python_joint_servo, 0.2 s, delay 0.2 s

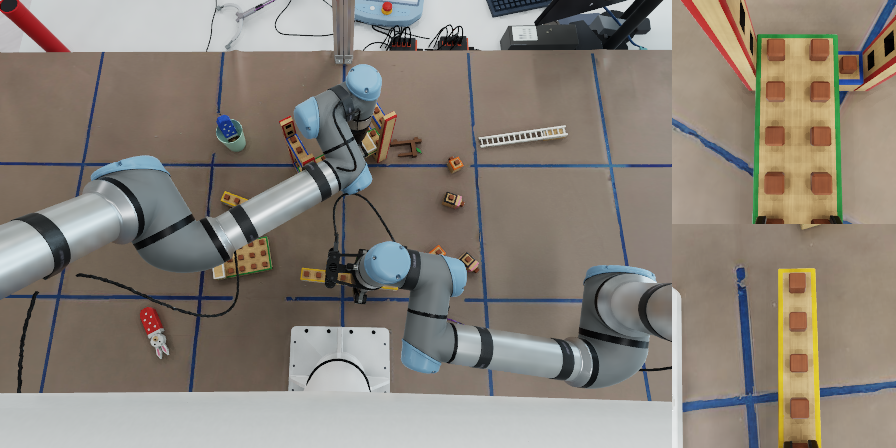R joints 14 -59 113 -90 101 -2, 247 -40 92, 2 16 -99, 99 -10 0, 14. L joints -40 -165 -43 -93 -116 184, 606 -16 78, -7 12 -99, 88 48 0, 46. Camera 143 -10 1103, 24 2 -97, 1 -100 -2
right.servo_j([0.246, -1.037, 1.967, -1.572, 1.760, -0.040])
right.gripper.move(0.014)
left.servo_j([-0.698, -2.873, -0.759, -1.631, -2.023, 3.215])
left.gripper.move(0.046)

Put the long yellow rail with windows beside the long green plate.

right.gripper.move(0.000)
left.servo_j([-0.697, -2.865, -0.768, -1.638, -2.028, 3.203])
left.gripper.move(0.006)
